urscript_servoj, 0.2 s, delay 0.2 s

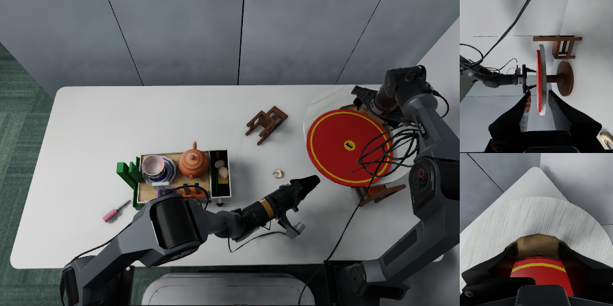R joints -7 112 -88 -15 55 40, 436 -410 144, 23 -21 -95, -65 -76 1, 75. L joints -67 134 -64 -8 -67 95, 232 -211 137, 48 -88 0, 1 0 -100, 34. Camera 2 12 837, 41 -2 -91, -1 -100 1
servoj([-0.1214, 1.9579, -1.5283, -0.2680, 0.9686, 0.7033]) # right
rq_move(64) # right
servoj([-1.1675, 2.3313, -1.1098, -0.1364, -1.1726, 1.6617]) # left
rq_move(169) # left

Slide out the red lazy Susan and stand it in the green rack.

servoj([-0.1015, 1.9287, -1.4487, -0.2751, 0.9331, 0.7385]) # right
rq_move(61) # right
